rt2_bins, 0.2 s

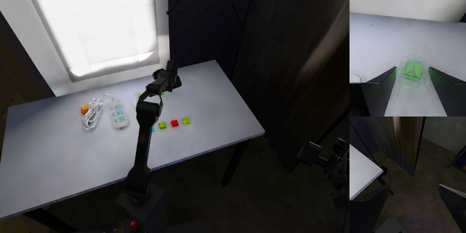R 352 -253 274, 76 -2 -65, -1 -100 1, 86. L 511 516 41, 32 56 -77, 87 -49 1, 56. Camera -167 -27 864, 52 35 -78, 55 -83 0

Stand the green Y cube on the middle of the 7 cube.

0 128 128 128 128 128 128 0 128 129 125 128 128 128 89
